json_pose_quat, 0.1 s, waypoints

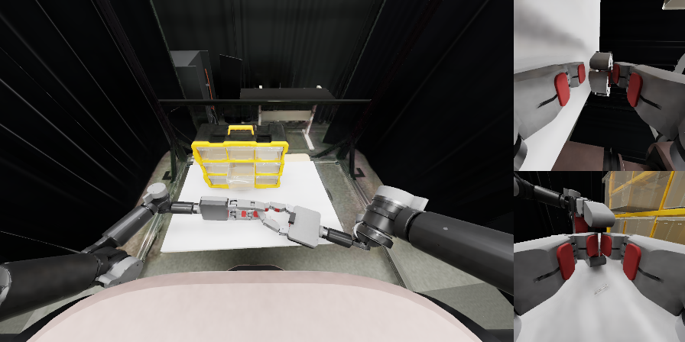R 379 -12 57, 37 93 -5, 93 -37 -1, 10. L 373 -26 57, 2 -99 -14, -1 -14 99, 60. Base. Camera 78 -1 669, 66 -1 -75, -1 -100 0
{"right": {"position": [0.379, -0.012, 0.057], "rotation": [0.389, -0.600, -0.403, -0.571], "gripper": 0.010}, "left": {"position": [0.373, -0.026, 0.057], "rotation": [0.654, 0.756, 0.004, 0.009], "gripper": 0.060}, "base": [0.000, 0.000, 0.000]}

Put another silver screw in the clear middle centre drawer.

{"right": {"position": [0.378, -0.011, 0.056], "rotation": [0.387, -0.601, -0.402, -0.572]}, "left": {"position": [0.373, -0.029, 0.056], "rotation": [0.653, 0.758, 0.003, 0.010]}}
